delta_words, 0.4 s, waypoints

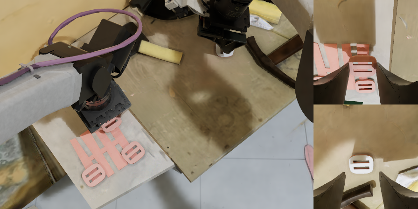R 88 667 454, -33 94 2, 6 0 100, 54. L -162 666 277, -20 94 27, 82 1 58, 41. Camera 708, -8 91 41, 100 9 0

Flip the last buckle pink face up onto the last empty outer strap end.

R left 1 down 10 near 2 tipnear 1 close 1 L left 1 down 8 tipaway 0 close 6
